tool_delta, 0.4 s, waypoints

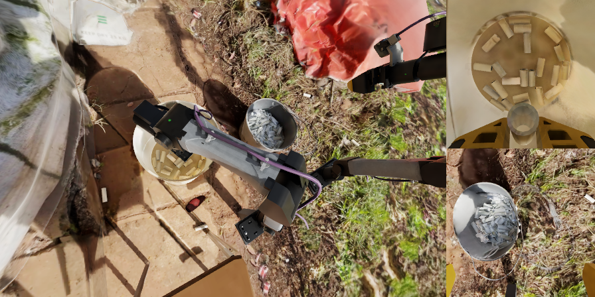R 544 367 368, -20 89 40, 89 -1 46, 93. L 1 577 173, 10 98 18, 77 4 -63, 15. Camera 930, 23 93 28, 97 -24 0

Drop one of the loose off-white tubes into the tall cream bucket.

R500500500 L504489495505505499485
